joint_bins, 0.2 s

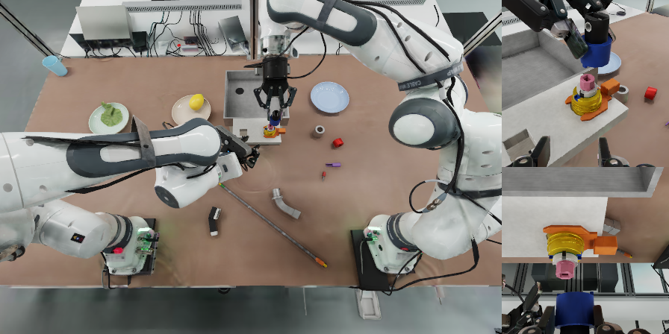R joints 26 42 21 -56 23 61 50, 342 -57 348, -79 -2 -62, 5 -100 -2, 34. L joints -22 -14 -41 -142 114 166 -134, 273 21 291, 66 -54 -53, -63 -78 0, 42. Camera -54 20 937, 35 1 -94, -1 -100 -1

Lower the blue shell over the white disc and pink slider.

128 128 128 129 129 128 129 0 128 128 128 128 128 128 128 127
